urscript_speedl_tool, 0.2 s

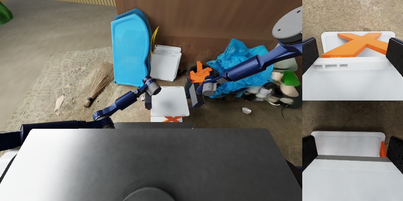R 304 702 356, -1 100 6, 1 6 -100, 86. L -17 703 351, 1 100 5, -1 -5 100, 86. Base. Camera 903, 0 88 47, 100 0 0

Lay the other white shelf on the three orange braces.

speedl(in_tool([0.002, -0.003, 0.009, 0.00, 0.00, 0.00]), a=5) # right
rq_move(0) # right
speedl(in_tool([0.000, 0.000, 0.003, 0.00, 0.00, 0.00]), a=5) # left
rq_move(0) # left
set_base([0.000, 0.000, 0.00])
